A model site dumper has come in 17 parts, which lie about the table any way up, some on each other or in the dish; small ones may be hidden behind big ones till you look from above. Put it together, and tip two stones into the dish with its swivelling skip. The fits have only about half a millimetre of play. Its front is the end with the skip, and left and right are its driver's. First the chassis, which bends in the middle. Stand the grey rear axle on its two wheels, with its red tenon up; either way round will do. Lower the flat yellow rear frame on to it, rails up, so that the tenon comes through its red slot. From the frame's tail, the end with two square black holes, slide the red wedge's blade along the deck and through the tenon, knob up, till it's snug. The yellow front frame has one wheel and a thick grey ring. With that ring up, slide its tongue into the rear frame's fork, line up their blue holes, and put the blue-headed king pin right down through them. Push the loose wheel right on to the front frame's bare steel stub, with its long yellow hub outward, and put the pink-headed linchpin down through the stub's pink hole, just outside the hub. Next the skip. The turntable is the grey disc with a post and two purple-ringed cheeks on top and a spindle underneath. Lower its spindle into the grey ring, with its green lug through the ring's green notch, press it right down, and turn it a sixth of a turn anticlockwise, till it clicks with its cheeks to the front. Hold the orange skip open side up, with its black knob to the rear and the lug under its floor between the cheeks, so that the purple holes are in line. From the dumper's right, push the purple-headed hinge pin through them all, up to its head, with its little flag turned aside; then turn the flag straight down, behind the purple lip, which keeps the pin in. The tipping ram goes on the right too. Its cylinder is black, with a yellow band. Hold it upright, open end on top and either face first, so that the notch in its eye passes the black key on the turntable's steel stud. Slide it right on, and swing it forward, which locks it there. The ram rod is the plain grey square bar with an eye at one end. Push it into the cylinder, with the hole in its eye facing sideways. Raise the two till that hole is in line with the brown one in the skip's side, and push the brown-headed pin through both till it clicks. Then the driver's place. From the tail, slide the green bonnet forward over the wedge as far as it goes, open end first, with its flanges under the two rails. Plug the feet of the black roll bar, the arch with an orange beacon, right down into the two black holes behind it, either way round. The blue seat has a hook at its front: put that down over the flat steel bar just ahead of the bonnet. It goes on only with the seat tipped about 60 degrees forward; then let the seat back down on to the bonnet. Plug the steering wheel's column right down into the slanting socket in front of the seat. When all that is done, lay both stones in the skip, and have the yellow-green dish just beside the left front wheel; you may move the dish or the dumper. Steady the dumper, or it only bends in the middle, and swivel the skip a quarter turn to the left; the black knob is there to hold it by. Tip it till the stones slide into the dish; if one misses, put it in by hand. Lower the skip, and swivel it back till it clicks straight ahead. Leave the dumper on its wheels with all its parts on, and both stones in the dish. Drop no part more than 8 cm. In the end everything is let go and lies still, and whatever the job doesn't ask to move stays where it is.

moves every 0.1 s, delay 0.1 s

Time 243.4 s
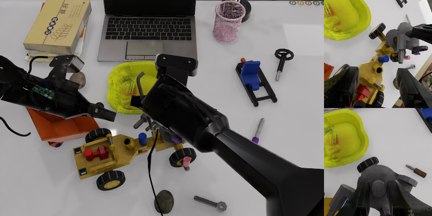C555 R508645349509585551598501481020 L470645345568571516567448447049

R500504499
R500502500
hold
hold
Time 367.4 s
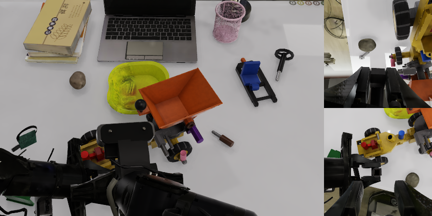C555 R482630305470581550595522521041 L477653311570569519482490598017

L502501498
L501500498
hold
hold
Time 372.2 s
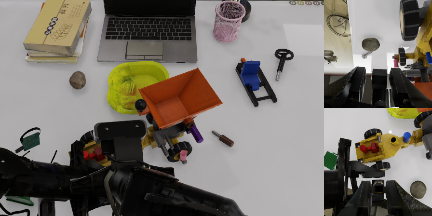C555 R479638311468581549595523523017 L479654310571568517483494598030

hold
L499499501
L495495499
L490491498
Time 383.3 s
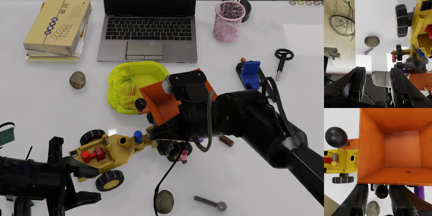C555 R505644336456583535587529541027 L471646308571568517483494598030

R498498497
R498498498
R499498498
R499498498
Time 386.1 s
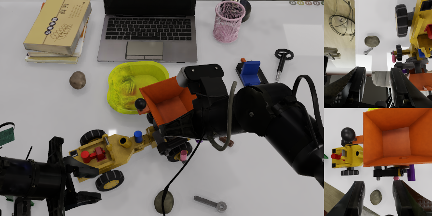C555 R510634331456583534588532536041 L471646308571568517483494598030

R512516494487513502500
R512518492486514502500
R513518491485515502500
R512518491485515502500
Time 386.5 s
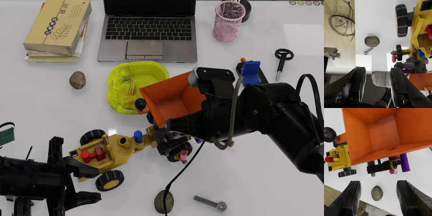C555 R514638330459586530591537518046 L471646308571568517483494598030

R513518490484516501500
R513519489483516501500
R513519487483517501500
R514520486482518501500
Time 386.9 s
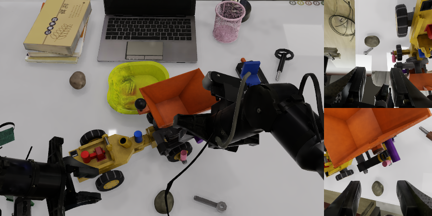C555 R518642329462589525592540496046 L471646308571568517483494598030

R514520485482518501500
R514522484482518501500
R514523484481518501500
R513526483481518501500
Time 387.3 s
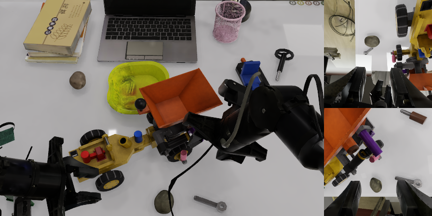C555 R523647326466592518587538468046 L471646308571568517483494598030

R512528482481518501500
R511529480481518501500
R511529479481518500500
R510529479481519500500
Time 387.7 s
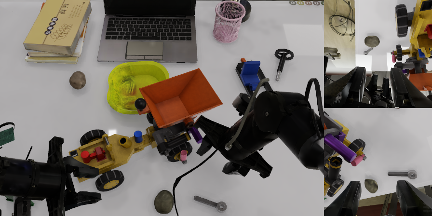C555 R527653323468594511578533447046 L471646308571568517483494598030

R510529478481519500500
R510528477481519500500
R510527476482519500500
R507520480486513500500
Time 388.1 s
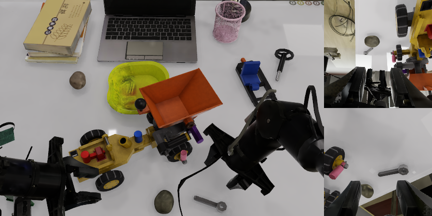C555 R531661319470595503565523427046 L471646308571568517483494598030

R506518480486512500500
R505517480486511500500
R505518479486511500500
R503514482488507501500
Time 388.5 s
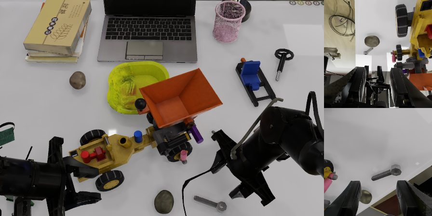C555 R533665316471596499553515417046 L471646308571568517483494598030

R502512482489506501500
R502512482489505500500
R502512480489506500500
R502513480488506500500
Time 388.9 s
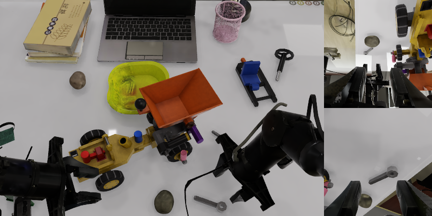C555 R534668315470595497547511412046 L471646308571568517483494598030

R502511481490505500500
R501510482490504501500
R501510481490504501500
R500508482490503501500
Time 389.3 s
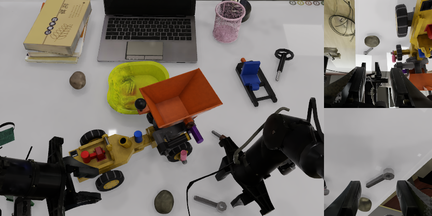C555 R535670313470595495541508409046 L471646308571568517483494598030

R500507483491502500500
R499506484492500500500
R499506484492500501500
R499506484492499501500
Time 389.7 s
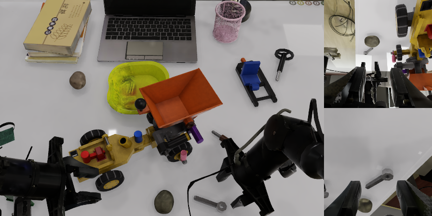C555 R536670313470595495538507408046 L471646308571568517483494598030

R499506484492499501500
R499504486493499501500
R499502490495499500500
R500501494497499500500
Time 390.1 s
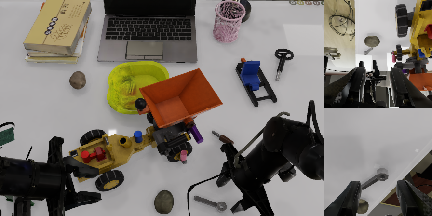C555 R535671310470595490538503408046 L471646308571568517483494598030

R500500497
R500500498
hold
hold
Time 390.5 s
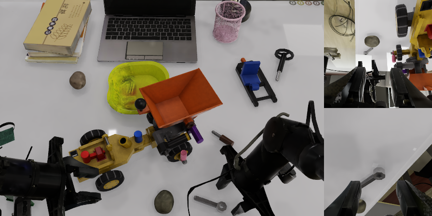C555 R535671309470595488539501408046 L471646308571568517483494598030

hold
R499504499
R498508499500499500500
R496515498500498500500
R494519499
R493518500
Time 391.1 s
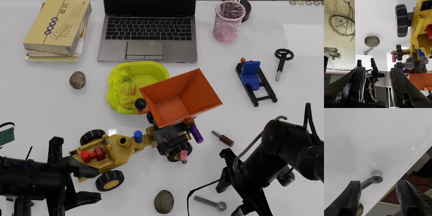C555 R535674308470594486540499408046 L471646308571568517483494598030

R493516501
R495510502
R496506502
R498503502
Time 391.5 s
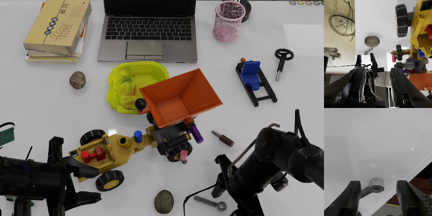C555 R534679307470594486540499408046 L471646308571568517483494598030

R498502502
R498501502501499500460
R498500502501499500460
R499500502501499500469
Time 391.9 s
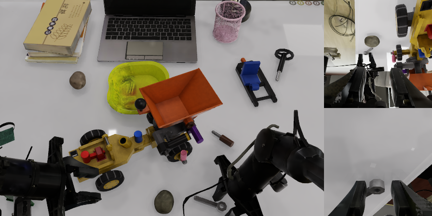C555 R534680307470594486540499408026 L471646308571568517483494598030

R499500502501500500481
R499499502501500500481
R499499502501500500482
R499499502
R499499502
R500490502
R500481502
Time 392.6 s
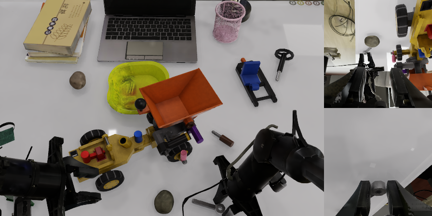C555 R533680307470594486541499409020 L471646308571568517483494598030

R500474500
R501471498
R502480497
R502488498
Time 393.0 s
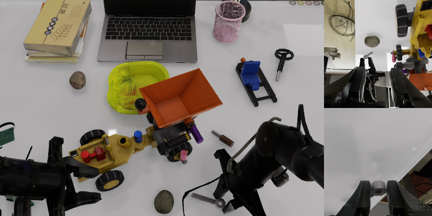C555 R533673308469594487540500408020 L471646308571568517483494598030

R502494498
R502496499
R502496499
R502496499
R502497499
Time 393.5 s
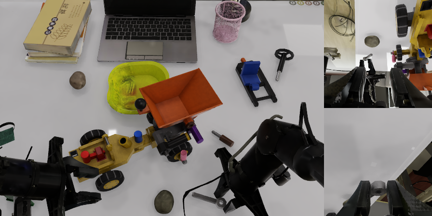C555 R533672308470594487540500408020 L471646308571568517483494598030

R501498499
hold
hold
hold
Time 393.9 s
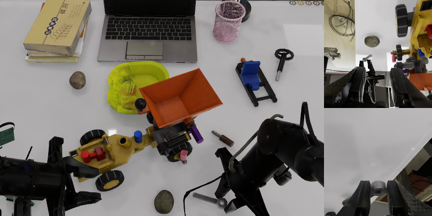C555 R533671308470595486540500409020 L471646308571568517483494598030

hold
R504500504502499499490 L501500501502502502500
R507500508505499497490 L502500502503504503500
R515499516510498494490 L503499505506508506500
R521499525516498492490 L506499507509512509500
R526497533520498490490 L507500509511516512500
R530495537522497489490 L508501510512518514500
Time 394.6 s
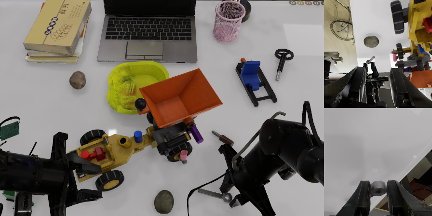C555 R537670311476597495543506410020 L472645309569571515491488599030

R531495538523497488490 L508500512513518515500
R530495539524496488490 L508500513513518515500
R528496541525495488490 L508499514514518514500
R527498541525494488490 L508499514514518514500
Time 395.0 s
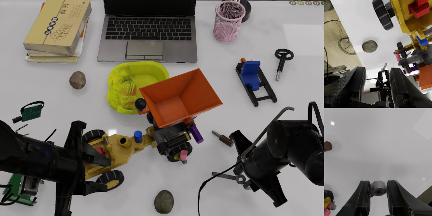C555 R545669321487598515549519415020 L475645312561579512513475596030

R524497541525493489490 L509497516515518514500
R522495541526491490490 L510496518516518514500
R517491540526490490490 L511494520518517514500
R514489539526489491490 L511492521519517514500
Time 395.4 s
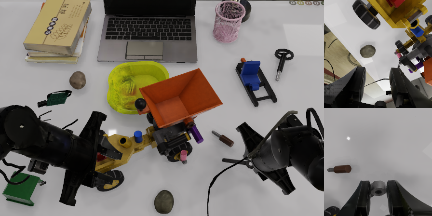C555 R552669331496594535557531424020 L479644315552585511534467588030

R510486537525489492490 L512490523520516514500
R507484536524488493490 L513488524521516513500
R503481535524487493490 L514486525521516513500
R500479534525486494490 L515484526522516512500
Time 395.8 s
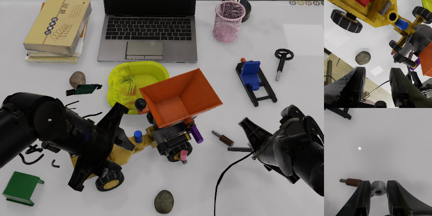C555 R555668338499586551567539437020 L483643320543589516553461575030

R495477532526484495490 L515482525522515512500
R491475531527483496490 L515480525523514511500
R486473529527481496490 L515478524523513509500
R483470527527480496490 L515477524522512508500
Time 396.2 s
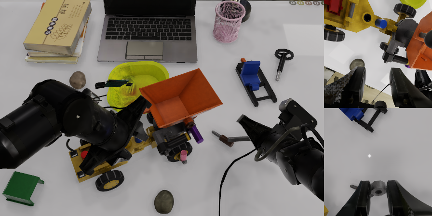C555 R555665344495575566577545454020 L489641325535591523569458559030

R479469523527480498490 L515477525522511508500
R475468520527479499490 L515477526522511507500
R471467516526478500490 L512482529520509506500
R468466512526477501490 L509487531519508504500
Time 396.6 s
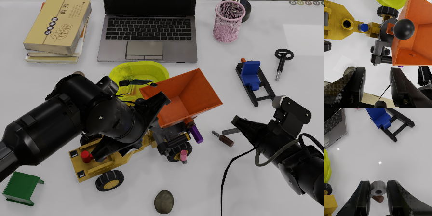C555 R551660348485562577585548478020 L494639329532590531577457546030

R467466507525478503490 L505491530516506502500
R467467504523479504490 L503490528514504501500
R474471504518484505490 L501486524513503499500
R476473502517486505490 L501482520513502499500
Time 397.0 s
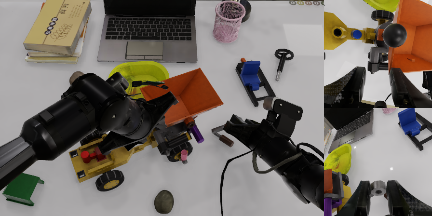C555 R543655349468548582587549505020 L496641333530590533581458540030

R477474501515487506490 L499483519512502499500
R478475500515488506490 L499483518512502499500
R480475500514489507490 L499483518512502499500
R482477500513489507490 L499483518512501499500
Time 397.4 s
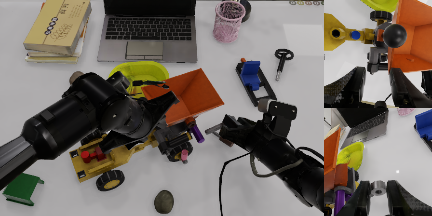C555 R539653348461543581586549515020 L496641333530589533581457540030

R483477500512490507490 L499485516511501499500
R483477499512491507490 L499487510508501499500
R483478499511491507490 L500490505504501499500
R484478499511492507490 L500492501
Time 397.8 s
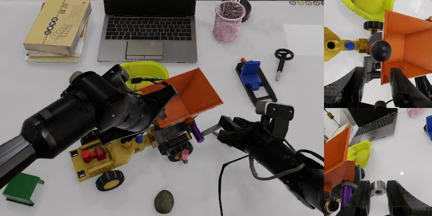C555 R536652347455540580584549523020 L496640338531586540582454535030

R486479500510493507490 L500493500
R488480501509494507490 L500495499
R489480502509495507490 L500497499
R489480502509495507490
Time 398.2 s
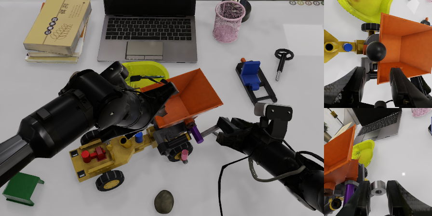C555 R536652346453539579584548526020 L496638338532585541581453534030

R489479502509496507490
R489480502509496507490
R489480502508496507490
R491482502507497507490
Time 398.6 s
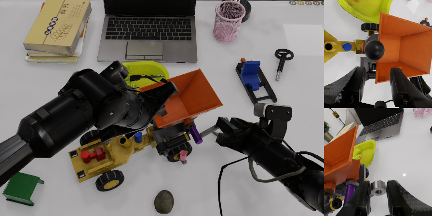C555 R535651346452537579583548528020 L496638338532585541581453534030

R493484502506497506490
R495488502505498504490
R497493501503499503490
R499497501
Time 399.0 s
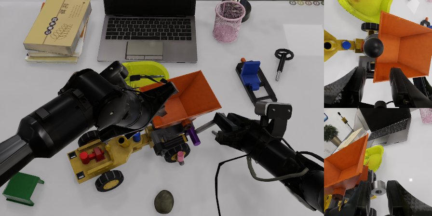C555 R533647346448530580580551533020 L496638338531586541582454534030

hold
hold
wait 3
L500503501501502500500
L500507503501504500500
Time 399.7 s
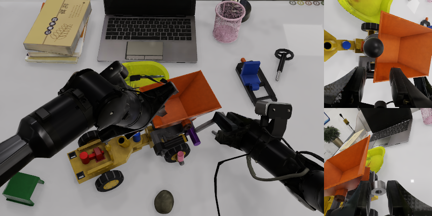C555 R533647346448529580579551533020 L496638338531586541582454534030

L501510505501505500500
L502512506501505500500
L503513506500504500500
L503514505
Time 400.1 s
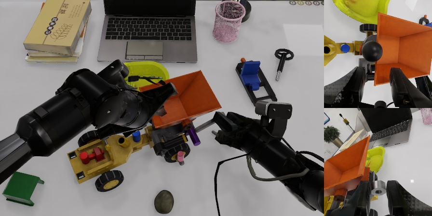C555 R533647346448529580579551533020 L496638339533585541584453529030

L504516505
L504516505
L504515505
L504513504
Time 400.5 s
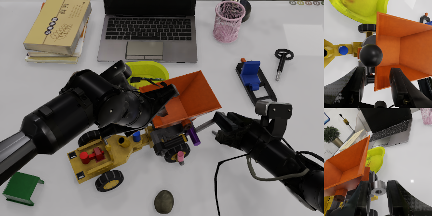C555 R533647346448529580579551533020 L497641340534585540584454527030

L503511503
L502509503
L502508502
L502507502500500499494
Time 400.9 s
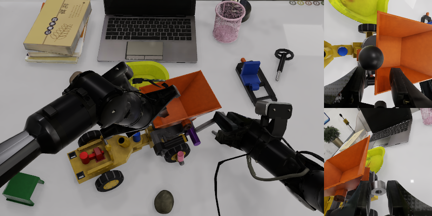C555 R533647346448529580579551533020 L497642341534585540584454527030

L501506502500500500494
L500505501500500500488
L500503500500500500488
L500501500500500500488
